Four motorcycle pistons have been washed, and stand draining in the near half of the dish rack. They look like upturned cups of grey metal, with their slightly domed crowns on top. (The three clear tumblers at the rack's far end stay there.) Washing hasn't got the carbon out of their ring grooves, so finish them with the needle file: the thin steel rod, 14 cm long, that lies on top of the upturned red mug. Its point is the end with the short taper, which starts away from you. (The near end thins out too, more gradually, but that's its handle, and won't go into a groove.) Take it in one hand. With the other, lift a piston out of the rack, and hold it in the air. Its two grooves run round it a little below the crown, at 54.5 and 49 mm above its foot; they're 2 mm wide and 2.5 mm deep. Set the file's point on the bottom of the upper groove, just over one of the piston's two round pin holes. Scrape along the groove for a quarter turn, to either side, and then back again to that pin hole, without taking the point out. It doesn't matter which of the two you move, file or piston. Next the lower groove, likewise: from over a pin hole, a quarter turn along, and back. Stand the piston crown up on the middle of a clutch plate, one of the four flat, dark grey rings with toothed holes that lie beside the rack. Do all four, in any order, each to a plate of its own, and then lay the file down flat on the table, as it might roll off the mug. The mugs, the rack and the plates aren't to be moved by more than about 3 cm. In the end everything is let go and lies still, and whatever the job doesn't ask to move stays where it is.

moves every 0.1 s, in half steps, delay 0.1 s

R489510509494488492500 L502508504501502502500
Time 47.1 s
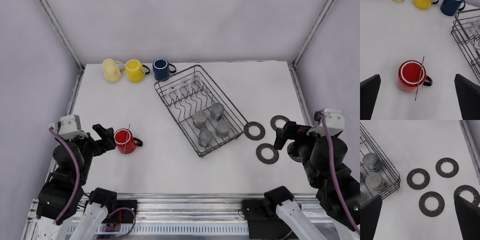C559 R580658333509530595599507488087 L427669339496526596597476510087

R479520521490474483500 L506516508
R469530529485462476500 L508524512500504504500
R456532538483450472500 L508524514502504505500
R442524542487440471500 L507516516507504506500
R440520542489436470500 L506512517510504507500
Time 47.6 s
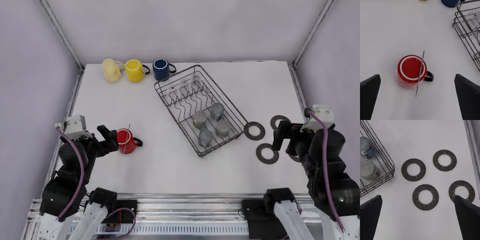C559 R579664336503540592600497498087 L428674340498530595597478509087

R447518539490442469500 L505508520510502507500
R454516538493444470500 L505508520510502507500
R456516538493446470500 L505508520510504507500
R457516537493446470500 L503510521510502508500
R458516539493446470500 L503508521510504508500
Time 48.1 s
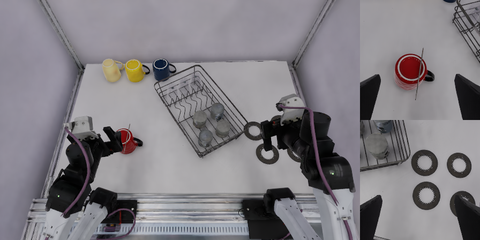C559 R570672342482554582593483531087 L430680343500530595598481506087

R457514537494446472500 L505508520512504508500
R459508536496446471500 L505506520511504506500
R460502533497446473500 L506508519511504506500
R460496533499446474500 L507506521510504507500
R461498531497448475500 L509508520510506507500
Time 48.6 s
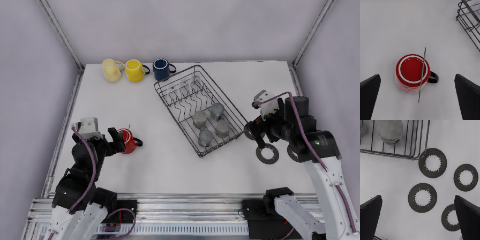C559 R564680349470568566576475560087 L431685345500530595599484505087

R462502528497448473500 L509508520510506507500
R461504526495448474500 L509512520510506507500
R463502525495448474500 L512512521510506507500
R464504527493448475500 L512510521510508507500
R465506525491448475495 L512508521510508507500
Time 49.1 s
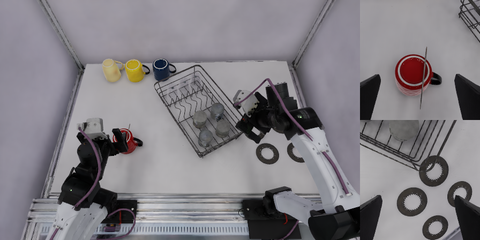C559 R557686356465580549550472582087 L432690348501530596599487503087

R465508525488448474495 L510510522510506507500
R466508522488448474500 L512512521508508507500
R466510522488448474500 L513516523508508507500
R470512520488450474500 L513516523508508507500
R472512521488450473500 L514516522508508507500
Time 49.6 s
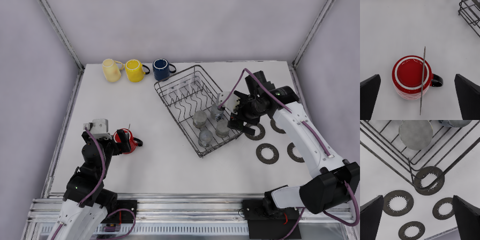C559 R550692362467590529519477595082 L433694350503529596600491500087

R475512522488450473500 L514514522508508507500
R475512522487450471500 L514512522508508507500
R479514521485450472500 L514512522508508507500
R480514518484450470500 L514514520507508506500
R481514517484450470500 L514514520509508505500
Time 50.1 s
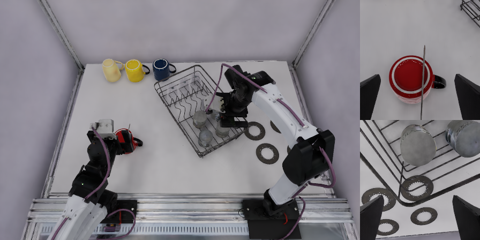C559 R543699368476597511488486598082 L434699353504529596600495497087

R482514515482450469500 L514514520509508505500
R490518507487460471500 L513508518509508505500
R500518500493472475500 L512500517509508505500
R510518489497482479500 L510494513509506505500
R513510490499488483500 L509494511508506503500
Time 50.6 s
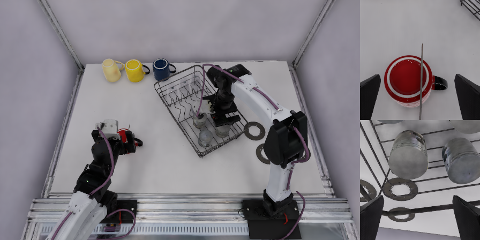C559 R538705374490599500464496593082 L436704355506529595600497495087

R512516488497492484500 L507496510508504503500
R509516491496492486500 L504500509505504502500
R507520492496492486500 L506500508505504502500
R506522493497494488500 L506500508505504502500
R506520493497494488500 L508500507505504502500
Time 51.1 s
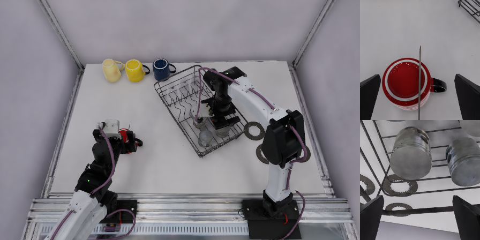C559 R539708373497600500461499592082 L436704356507528596600498494087

R506514493498494490500 L505500506505504502500
R506506493497496493500 L505498506505504502500
R507504492498496495500 L502496505505504502500
R507502490496496495500 L504494505505504502500
R507502490496496495500 L506496504505504502500
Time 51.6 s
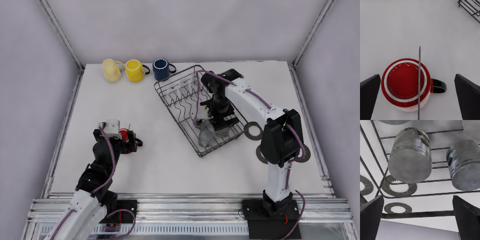C559 R539709373499600500460500591082 L437704356507528596600498493087

R507500490496496495500 L504496505
R505500491 L503498503
R503500492
R503500492
R503502492
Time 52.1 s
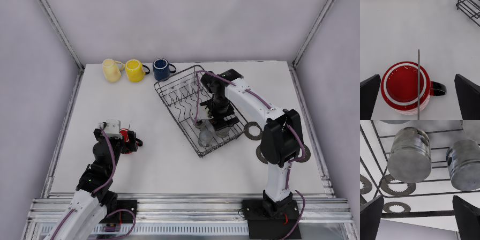C559 R539709374500600500458500591082 L437704357508526596600499492087

R504500494
R503502497
R503500497
hold
hold
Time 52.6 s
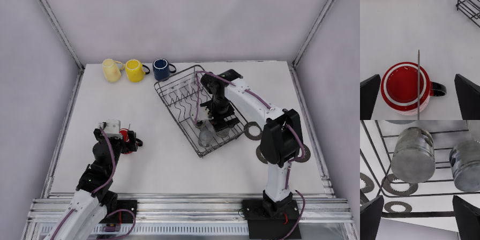C559 R539710373501600499458502591082 L437704357508525596600499492087

hold
R496526491501496502500 L499518513498500501461
R493546485501490502500 L502532523498500501461
R490546487503490503500 L503532525498502501473
R483530506510492507500 L501526526504500498469
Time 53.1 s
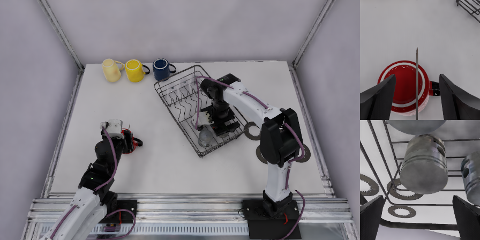C559 R541716369504600494456508590082 L438708358509529595600500491049

R480520520516496510500 L500504529511500495471
R486526517511498510500 L501498530514500496479
R486516517510500508500 L500494524512500497500
R484500518511500510500 L499492518512500497500
R486492517510500508500 L499490513512498497500
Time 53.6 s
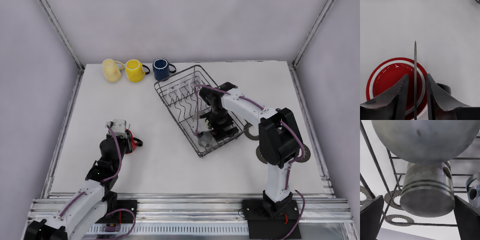C559 R540722368504600495454506588082 L438715361509531594600500490019

R489492514508500507500 L497498508510498498500
R490490511508500507500 L495498509508498499500
R490490511508500507500 L494500507506498499500
R491490509507500506500 L495506504
R494490505504500505500 L495512502
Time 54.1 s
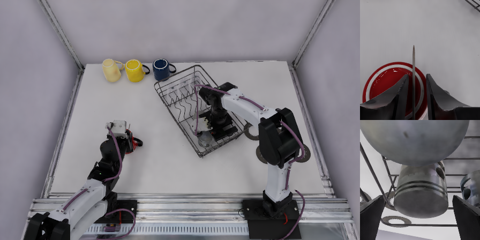C559 R539723370503600497454504589082 L439716362510527596599499490019

R495490502 L494512501
R496490502 L493512499
R496490502 L492512497
R498492501 L492512497
R498496501 L492512497
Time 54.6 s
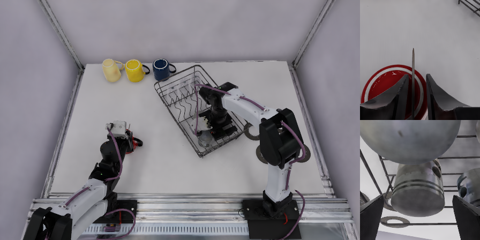C559 R539722370501600499454502589082 L439715363510524597599499490019

L492512497
L494512496
L494512496
L496512495
L496512495
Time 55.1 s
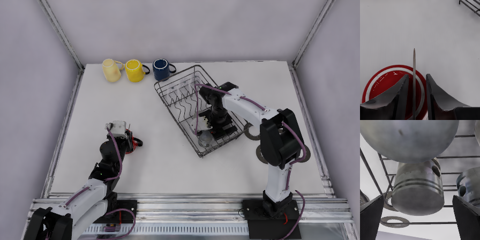C559 R539722370501600499454502589082 L438715363510524597599499490019

L496512495
L496512495
L496512495
L496512495
L497512497
L498510496
L498510496
L498510496
L498510496
L498510496
L498510496
L498510496
L498510496
R500500500500500500460 L498510496496500500482
R500500500500500500460 L499508498497500499482
R502500499500500500460 L503506497497500499490
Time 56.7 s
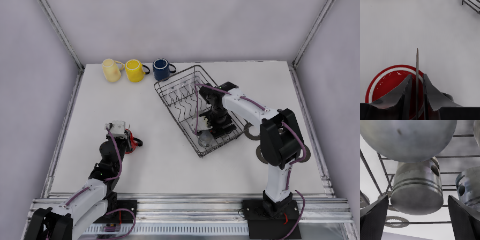C559 R539722370501600499454501589065 L438715363509524597600499491006

R500500500500500500460 L505506496
R500500500500500500460 L503508497
R500500500500500500460 L503506497
R500476500 L503490497498502501500
R500450500 L503476497497502503500
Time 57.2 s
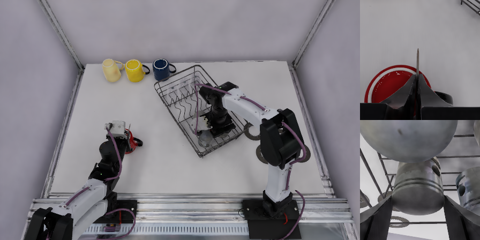C559 R539722370501600499454501589059 L438715363509524597600499491002

R502406499500494500490 L504432498499506518499
R503372497500490500490 L505390502501510530500
R498372486499484498490 L511386504512516536500
R492386473496482495490 L514386507527520532500
R490416463490482493490 L513404509536520526500
